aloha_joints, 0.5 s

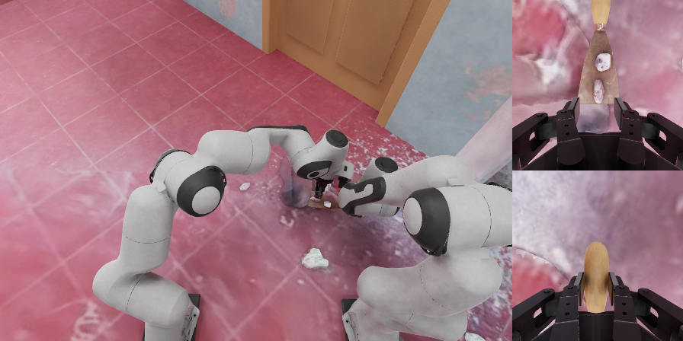R joints -24 2 25 -159 4 162 59, 384 -327 78, 1 4 -100, -96 28 0, 27. L joints -19 39 -38 -96 29 126 -7, 431 -181 144, 2 0 -100, -96 28 -2, 41. Camera -146 27 1191, 53 3 -85, 3 -100 -1
[-0.331, 0.679, -0.657, -1.683, 0.508, 2.195, -0.114, 0.48, -0.421, 0.041, 0.442, -2.782, 0.071, 2.830, 1.022, 0.32]

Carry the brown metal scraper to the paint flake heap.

[-0.322, 0.673, -0.669, -1.685, 0.490, 2.177, -0.097, 0.48, -0.421, 0.041, 0.442, -2.782, 0.071, 2.830, 1.022, 0.00]
